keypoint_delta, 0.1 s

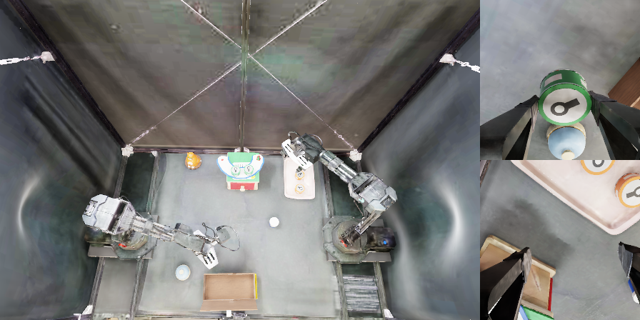R 246 1106 511, -1 100 1, 60 2 -80, 73. L -129 1181 139, 1 100 0, 56 0 -83, 43. Camera 1258, 1 90 43, 100 -1 0

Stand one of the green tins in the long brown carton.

R430469493492501498509501501 L531486447508499518495500478
